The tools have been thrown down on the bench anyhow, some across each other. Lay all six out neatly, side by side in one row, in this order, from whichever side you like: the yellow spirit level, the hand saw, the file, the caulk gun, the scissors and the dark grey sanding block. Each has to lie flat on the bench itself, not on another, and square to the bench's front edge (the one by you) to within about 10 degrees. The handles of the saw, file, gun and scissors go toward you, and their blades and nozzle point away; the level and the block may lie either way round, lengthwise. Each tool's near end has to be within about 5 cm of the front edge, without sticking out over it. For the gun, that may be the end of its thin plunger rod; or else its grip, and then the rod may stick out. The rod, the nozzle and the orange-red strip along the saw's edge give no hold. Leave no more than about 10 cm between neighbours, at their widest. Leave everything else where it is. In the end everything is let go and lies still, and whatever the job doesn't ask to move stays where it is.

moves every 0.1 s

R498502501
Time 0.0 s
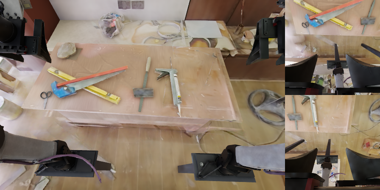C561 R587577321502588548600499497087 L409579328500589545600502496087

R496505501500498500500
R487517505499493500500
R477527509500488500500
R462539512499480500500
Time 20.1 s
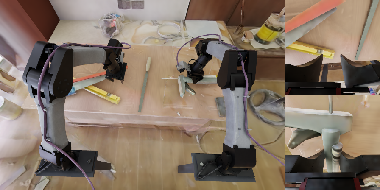C561 R574675372476596490494509599037 L458660364506594533599500484054

R508507517509471503490 L505499507
R503513515508481502490 L505500506
R502514516508488501490 L505500506
R501507515507494501490 L504500505
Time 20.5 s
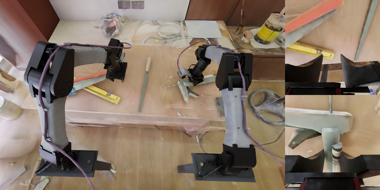C561 R575683373476596488476506597037 L459661365505594534599500484054

R500504512506496501490 L503499503
R500504508504497501490 L501499502
R500503507503498501490
R499501506503498501490
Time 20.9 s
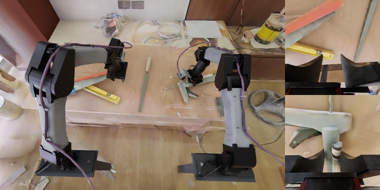C561 R575685374477597489474505596037 L459660365505594535599500484054

R499502506503498501490
R499501506503498501490
R499501505503498501490
R499501506503498501490
R499501505503498501490
R499501506503498501490
R499502505503498501490
R499501506503498501490
R499501505503498501490
R499501505503498501540
R499502505503498501540
R499500503502499501540
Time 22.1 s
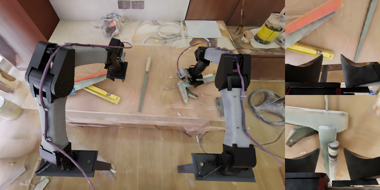C561 R575686376476597492472501596077 L459660365505594535599500484054

R499500497499500501512
R500499498499501501507
hold
hold
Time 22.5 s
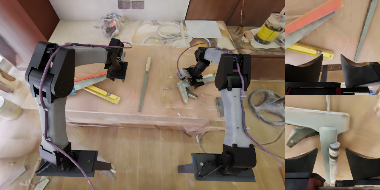C561 R575686376476597491472502596085 L459660365505594535599500484054

hold
hold
R500496503 L504501501
R500492505502500500500 L507503502
R500475508503500500500 L524511505
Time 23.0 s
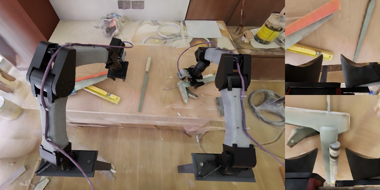C561 R575686375475596491472502596085 L461660367506593536599500484054

R500459511505500499500 L539519508
R497437506506500500500 L558527510
R495416504508500501500 L568532510
R487415483506500503500 L564530511499497501500
